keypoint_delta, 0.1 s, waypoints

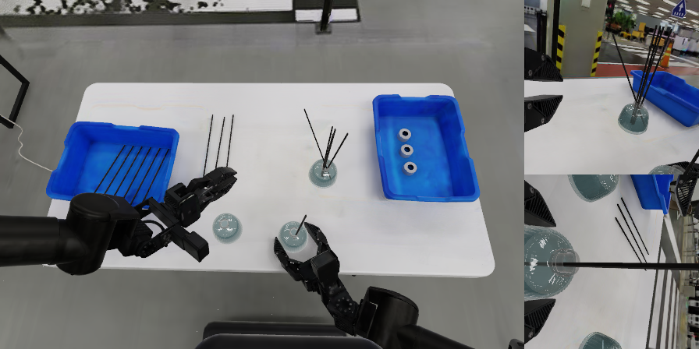R 47 834 192, -42 42 81, 89 0 46, 80. L -99 695 294, 68 35 65, -7 90 -42, 16. Camera 856, -3 92 39, 100 3 0

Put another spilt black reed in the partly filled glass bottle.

R501500500516500509480499491 L505501501487514504479510516
